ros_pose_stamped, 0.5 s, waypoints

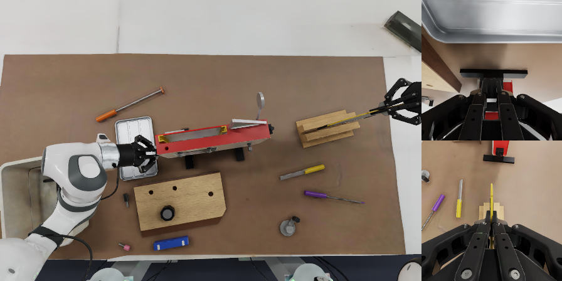R 614 -465 287, -14 58 -81, 97 24 1, 4. L 516 181 74, 11 -71 -70, 99 17 -1, 15. Camera 451 16 885, 13 -3 -99, -1 -100 3
right_pose: {position: {x: 0.6140, y: -0.4651, z: 0.2873}, orientation: {x: -0.583, y: -0.751, z: -0.196, w: 0.242}}
right_gripper: {position: 0.0042}
left_pose: {position: {x: 0.5163, y: 0.1805, z: 0.0739}, orientation: {x: 0.592, y: 0.706, z: -0.254, w: 0.293}}
left_gripper: {position: 0.0150}

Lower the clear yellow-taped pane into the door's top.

right_pose: {position: {x: 0.6139, y: -0.4584, z: 0.2994}, orientation: {x: -0.585, y: -0.742, z: -0.201, w: 0.258}}
right_gripper: {position: 0.0001}
left_pose: {position: {x: 0.5171, y: 0.1777, z: 0.0740}, orientation: {x: 0.592, y: 0.706, z: -0.253, w: 0.294}}
left_gripper: {position: 0.0003}
